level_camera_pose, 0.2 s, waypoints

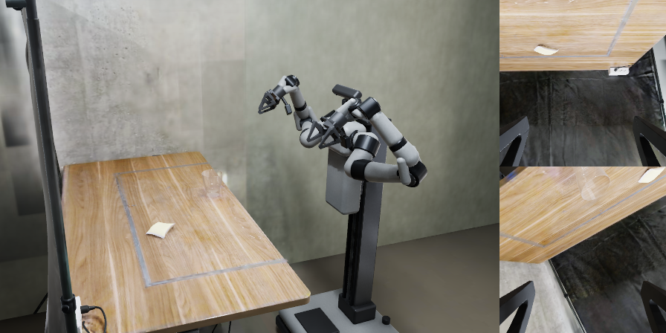R 51 490 2094, -72 64 -28, 0 -40 -92, 89. L 237 498 1618, -72 64 -28, 35 -2 -94, 90. Base. Camera 849, 0 34 94, 100 0 0
R513622774428564472500460408089 L559624655428564472535498406090 B500500500

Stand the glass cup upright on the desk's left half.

L559624655428564472535499406089 B520500500
